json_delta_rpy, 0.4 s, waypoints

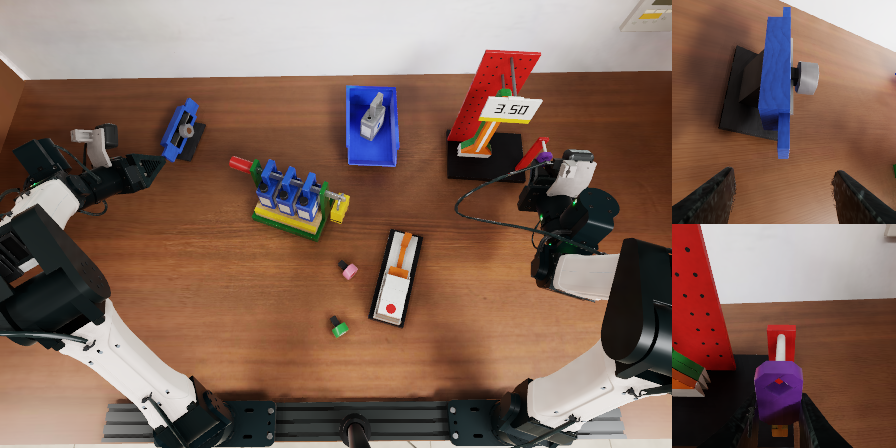R 445 -352 109, 97 -8 -25, -8 -100 0, 21. L 484 418 73, 71 -48 -52, -21 -84 50, 54. Camera 56 36 790, 37 1 -93, -1 -100 -1

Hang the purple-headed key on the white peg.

{"right": {"position": {"x": 2.0, "y": 0.0, "z": 2.0}, "rotation": {"roll": -0.2, "pitch": -0.7, "yaw": 0.3}, "grip": 0.08}, "left": {"position": {"x": -0.1, "y": -0.1, "z": 0.8}, "rotation": {"roll": 0.4, "pitch": -0.5, "yaw": -0.4}, "grip": 0.57}}
